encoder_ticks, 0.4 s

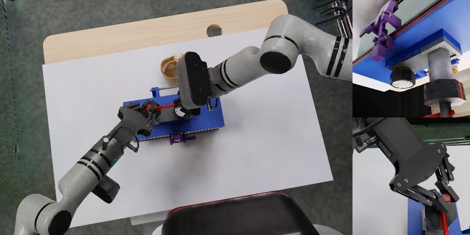R joints 63 83 34 82 -83 48 -39, 325 -2 217, 0 50 -87, 100 -1 0, 6. L joints 12 -100 123 112 -51 -28 -149, 324 70 229, 61 -61 -50, 71 71 0, 13. Camera 155 35 984, 18 -3 -98, -17 -98 0
2770,2990,2433,2982,1108,2596,1602,6,2182,908,3446,3324,1465,1733,348,13

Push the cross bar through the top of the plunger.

2776,2994,2431,2978,1107,2594,1608,0,2180,908,3446,3324,1464,1733,348,0
